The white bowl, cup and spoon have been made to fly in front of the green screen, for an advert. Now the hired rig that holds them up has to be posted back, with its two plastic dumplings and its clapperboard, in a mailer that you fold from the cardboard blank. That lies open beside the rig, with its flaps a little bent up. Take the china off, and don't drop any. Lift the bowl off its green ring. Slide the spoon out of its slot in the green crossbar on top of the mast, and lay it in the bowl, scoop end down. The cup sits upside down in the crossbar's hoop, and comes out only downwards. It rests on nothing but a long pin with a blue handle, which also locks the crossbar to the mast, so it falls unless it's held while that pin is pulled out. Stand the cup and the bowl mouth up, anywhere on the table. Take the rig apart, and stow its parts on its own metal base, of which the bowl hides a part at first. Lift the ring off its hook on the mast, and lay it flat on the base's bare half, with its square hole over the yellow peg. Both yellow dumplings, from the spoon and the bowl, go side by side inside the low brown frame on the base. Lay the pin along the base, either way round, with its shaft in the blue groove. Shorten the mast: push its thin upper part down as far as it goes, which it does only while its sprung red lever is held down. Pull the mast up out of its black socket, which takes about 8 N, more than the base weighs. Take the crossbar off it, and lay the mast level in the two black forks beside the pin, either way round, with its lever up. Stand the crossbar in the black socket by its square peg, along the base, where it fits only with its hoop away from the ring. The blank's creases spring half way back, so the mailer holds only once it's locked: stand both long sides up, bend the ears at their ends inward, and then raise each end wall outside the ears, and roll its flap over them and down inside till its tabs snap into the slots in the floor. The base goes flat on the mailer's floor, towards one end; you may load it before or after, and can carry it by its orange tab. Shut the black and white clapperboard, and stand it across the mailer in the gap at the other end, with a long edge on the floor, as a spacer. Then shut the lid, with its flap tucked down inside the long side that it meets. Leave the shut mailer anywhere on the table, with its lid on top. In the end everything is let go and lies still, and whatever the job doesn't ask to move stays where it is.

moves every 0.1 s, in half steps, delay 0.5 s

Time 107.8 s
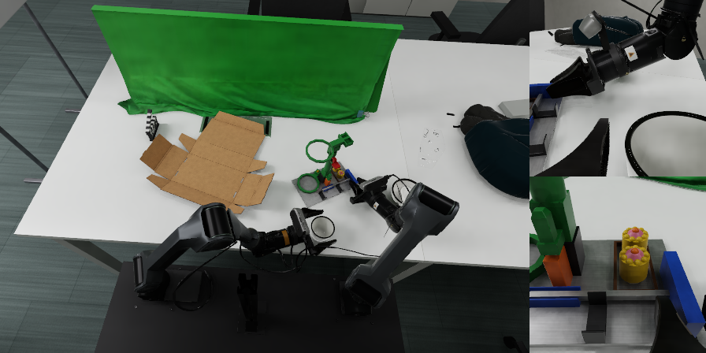C558 R594726382462537585591498542026 L562715332596504528528500404098

R497448462502500502500 L445474488495498516500
R478434471504500504500 L437470488495498518500
R477442480 L447476490497498514500
R455430487508500505500 L453458515499492514500
R429416493511500507500 L455438539501486514500
R409400488515498511500 L454418565501478514500
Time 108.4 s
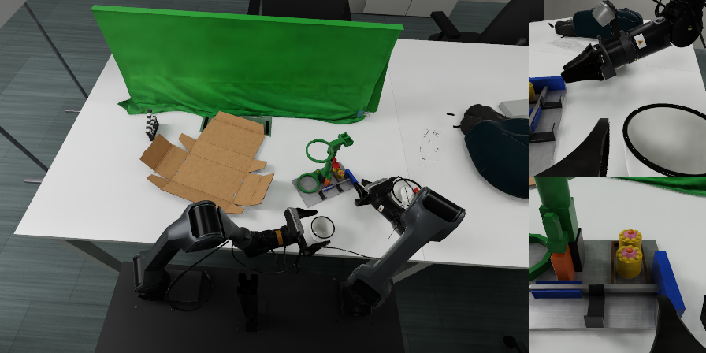C558 R596721378462536585591497542026 L554712330595512527528500404098

R407396484517500515500 L457410579501474514500
R423418483515502515474 L469416576499478512500
R437436486513502513474 L481418569497482510500
R447450490509502511489 L486424563497484508500
R460470507505502508500 L494428561497486508500
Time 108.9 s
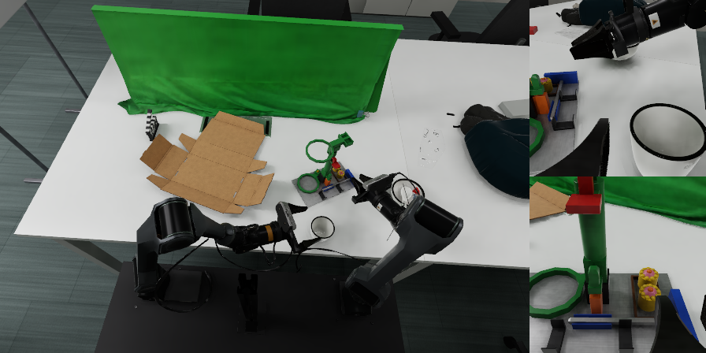C558 R586705376461529587591496542026 L545701333592521532532502405098

R470488524 L502426558496488506500
R478504536 L506426558494490506500
R492504529 L512426557494492504460
R501506516 L516426559494494504460
R505506508 L520430559494496504460
